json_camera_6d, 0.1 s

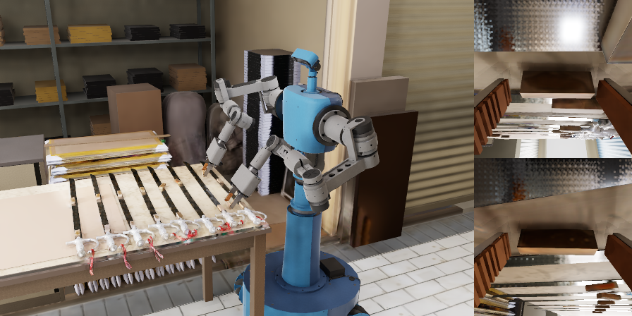R -148 60 2121, -48 85 22, 18 34 -92, 61. L -27 175 1809, -57 82 8, 33 32 -89, 56. Camera 806, 0 -94 -34
{"right": {"position": [-0.148, 0.060, 2.121], "rotation": [0.856, 0.406, 0.321, 0.182, 0.343, -0.921], "gripper": 0.061}, "left": {"position": [-0.027, 0.175, 1.809], "rotation": [0.751, 0.483, 0.451, 0.328, 0.319, -0.889], "gripper": 0.056}}

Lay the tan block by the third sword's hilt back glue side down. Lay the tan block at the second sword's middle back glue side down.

{"right": {"position": [-0.152, 0.058, 2.120], "rotation": [0.922, 0.277, 0.272, 0.173, 0.335, -0.926], "gripper": 0.060}, "left": {"position": [-0.030, 0.174, 1.806], "rotation": [0.824, 0.354, 0.442, 0.338, 0.319, -0.885], "gripper": 0.056}}
